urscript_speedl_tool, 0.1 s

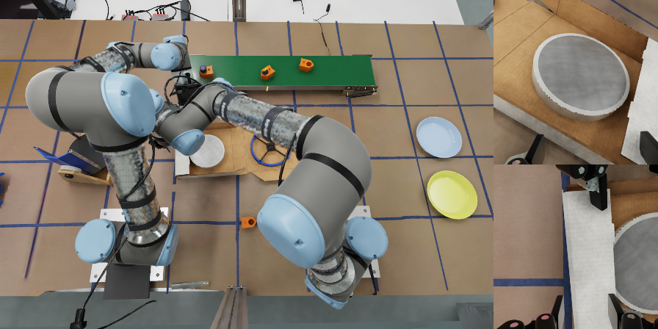R -247 887 350, 0 100 0, 100 0 3, 44. L -196 942 465, 16 68 -71, -81 -32 -48, 88. Camera 987, 1 95 31, 100 -1 0

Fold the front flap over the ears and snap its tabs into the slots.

speedl(in_tool([0.000, 0.000, 0.000, 0.00, 0.00, 0.03]), a=5) # right
rq_move(126) # right
speedl(in_tool([0.000, 0.000, 0.000, 0.00, 0.00, 0.00]), a=5) # left
rq_move(0) # left
